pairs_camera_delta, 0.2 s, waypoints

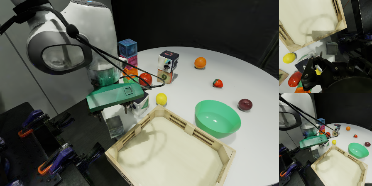R -95 84 494, 1 76 65, -92 26 -29, 88. Camera 474, -2 -75 -66

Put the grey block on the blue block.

position x=+0 y=+0 z=-1 rotation rx=+1.1 ry=+0.0 rz=-1.0
